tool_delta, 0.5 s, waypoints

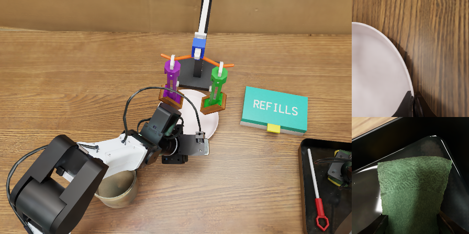R 465 845 273, 22 91 35, 85 -1 -52, 40. L 50 848 344, 57 77 29, 2 34 -94, 4. Camera 867, 1 89 46, 100 -1 0

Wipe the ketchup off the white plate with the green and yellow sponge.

R505500491500501500516 L511497507500501503496
